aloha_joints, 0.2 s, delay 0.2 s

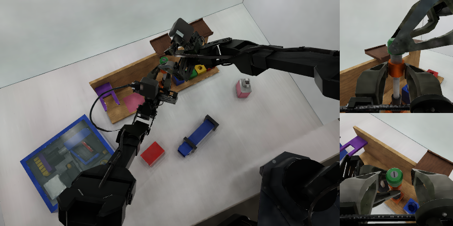R joints 1 15 25 -91 -28 69, 503 -170 188, 64 50 -59, 60 -80 -3, 48. L joints -39 53 -2 13 -53 -9, 501 -164 140, 65 -76 1, -76 -65 0, 27. Camera 153 15 763, 31 -17 -94, -51 -86 -1
[-0.686, 0.928, -0.030, 0.234, -0.927, -0.164, 0.40, 0.011, 0.267, 0.438, -1.588, -0.493, 1.203, 0.71]

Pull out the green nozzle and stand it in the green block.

[-0.686, 0.928, -0.030, 0.234, -0.927, -0.164, 0.00, 0.018, 0.278, 0.435, -1.594, -0.489, 1.208, 0.71]
